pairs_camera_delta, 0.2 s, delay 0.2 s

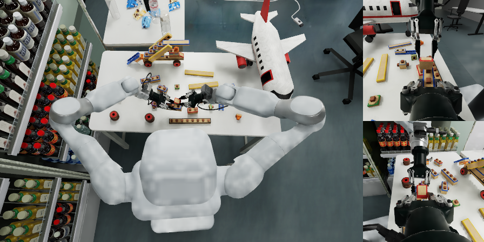R -16 -107 1158, -77 7 64, 18 -93 32, 31. L -36 -82 1216, 78 36 51, -19 92 -35, 31. Camera 1216, -1 -32 -95

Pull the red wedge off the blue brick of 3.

R: position x=+0 y=+1 z=-2 rotation rx=-1.8 ry=+0.0 rz=+0.0 grip=-31 | L: position x=+3 y=-2 z=+2 rotation rx=+0.4 ry=+0.4 rz=-0.6 grip=-31
